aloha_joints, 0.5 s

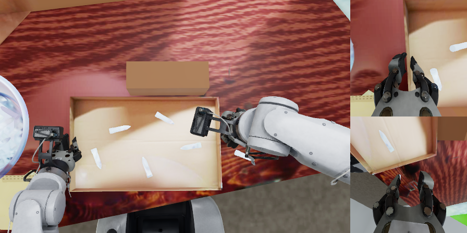R joints 0 -35 -18 -112 -21 -10 63, 346 -186 118, 6 12 -99, 96 -28 2, 47. L joints 114 -87 -93 -114 85 -4 -41, 318 275 22, 64 -2 -77, -3 -100 0, 9. Camera 294 -3 850, 12 -5 -99, -1 -100 5
[1.986, -1.511, -1.625, -1.982, 1.475, -0.075, -0.711, 0.07, 0.003, -0.619, -0.309, -1.955, -0.370, -0.176, 1.096, 0.39]

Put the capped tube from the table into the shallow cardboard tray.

[1.986, -1.511, -1.625, -1.982, 1.475, -0.075, -0.711, 0.00, -0.085, -0.229, -0.417, -2.154, -0.553, -0.162, 0.922, 0.38]
